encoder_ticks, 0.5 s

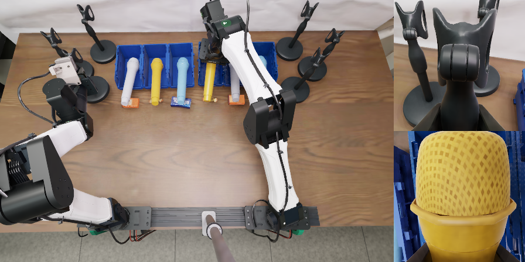R joints 21 145 143 -66 2 27, 538 -53 125, 36 9 -93, -10 -99 -13, 36. L joints 17 100 42 42 3 2, 458 390 173, 93 26 -27, 26 -97 -2, 25. Camera 57 -4 791, 30 1 -95, 0 -100 -1
2284,3699,3670,1298,2072,2359,36,2245,3182,2525,2529,2077,2070,25

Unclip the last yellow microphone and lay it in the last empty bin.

2281,3793,3729,1262,2038,2361,0,2242,3265,2487,2670,2045,2057,0
